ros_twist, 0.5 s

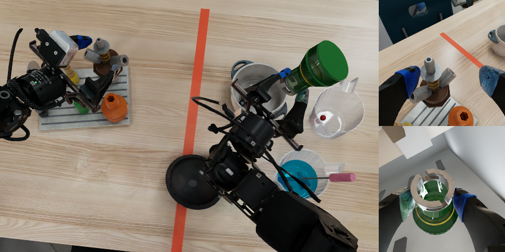R 399 -174 167, 85 -53 1, 48 77 43, 40. L 404 163 175, 73 -58 -35, -62 -78 -1, 67. Camera 58 -32 897, 31 4 -95, 12 -99 0

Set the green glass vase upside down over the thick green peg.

right_twist: {linear: {x: 0.011, y: 0.120, z: -0.009}, angular: {x: 0.09, y: -0.01, z: 0.32}}
right_gripper: {position: 0.025}
left_twist: {linear: {x: 0.014, y: -0.093, z: 0.065}, angular: {x: 0.12, y: 0.11, z: -0.13}}
left_gripper: {position: 0.083}
